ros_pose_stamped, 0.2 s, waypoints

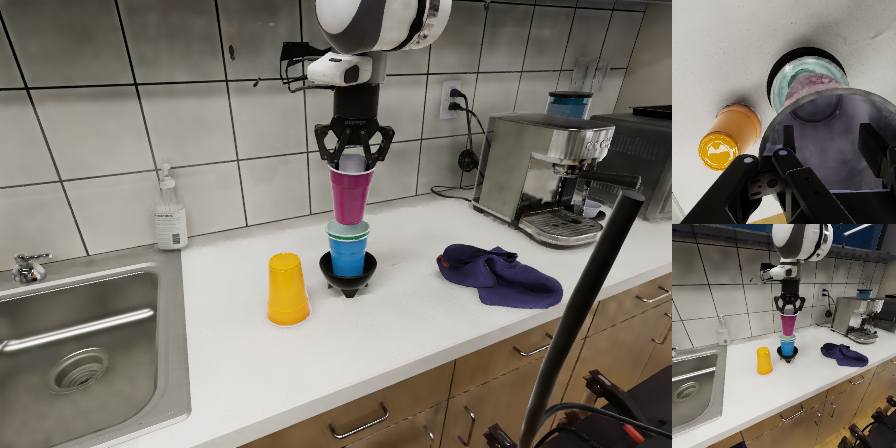R 601 83 253, 12 0 -99, -37 -93 -4, 50. Camera 46 371 451, 82 -38 -43, -42 -91 -1
pose: {position: {x: 0.6014, y: 0.0831, z: 0.2528}, orientation: {x: -0.980, y: 0.188, z: -0.060, w: 0.011}}
gripper: {position: 0.0501}

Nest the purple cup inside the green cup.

pose: {position: {x: 0.6030, y: 0.0839, z: 0.2436}, orientation: {x: -0.980, y: 0.188, z: -0.058, w: 0.012}}
gripper: {position: 0.0502}
